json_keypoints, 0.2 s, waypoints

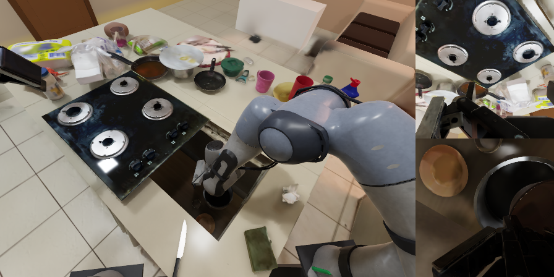R 367 -42 152, -21 -8 -98, 95 -25 -18, 6. L 353 390 848, 51 3 -86, -2 100 2, 88. Camera 57 82 1077, 57 -10 -81, -10 -99 5
{"right": {"points": [392.1, -33.3, 268.7, 354.9, -39.2, 154.1, 379.4, -45.6, 149.4]}, "left": {"points": [291.3, 386.9, 951.0, 351.7, 444.1, 849.1, 353.6, 336.4, 846.7]}}

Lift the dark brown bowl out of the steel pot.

{"right": {"points": [379.4, -8.8, 312.9, 352.7, -19.9, 196.1, 372.4, -21.6, 193.4]}, "left": {"points": [291.3, 386.9, 951.0, 351.7, 444.2, 849.1, 353.6, 336.4, 846.7]}}
